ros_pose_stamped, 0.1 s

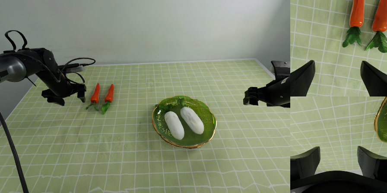R 323 -342 168, 48 -7 -88, 14 99 0, 63. L 398 311 121, 24 2 -97, 17 -99 3, 73. Camera -2 16 535, 70 2 -71, -1 -100 -4
right_pose: {position: {x: 0.3228, y: -0.3425, z: 0.1683}, orientation: {x: 0.070, y: 0.966, z: -0.020, w: 0.248}}
right_gripper: {position: 0.0635}
left_pose: {position: {x: 0.3976, y: 0.3106, z: 0.1212}, orientation: {x: 0.989, y: 0.084, z: 0.120, w: 0.002}}
left_gripper: {position: 0.0731}

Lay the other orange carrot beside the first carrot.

right_pose: {position: {x: 0.3228, y: -0.3426, z: 0.1683}, orientation: {x: 0.071, y: 0.966, z: -0.020, w: 0.248}}
right_gripper: {position: 0.0638}
left_pose: {position: {x: 0.3697, y: 0.3379, z: 0.1378}, orientation: {x: 0.982, y: 0.099, z: 0.163, w: -0.004}}
left_gripper: {position: 0.0733}
